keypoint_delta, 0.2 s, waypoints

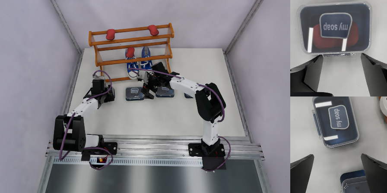R -3 880 509, -70 70 14, 19 0 98, 93. L -266 915 476, -9 78 62, 99 -2 16, 74. Camera 960, -1 88 47, 100 1 0

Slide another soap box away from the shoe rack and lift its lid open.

R500505501499501494501503503 L498499471504505491512502503
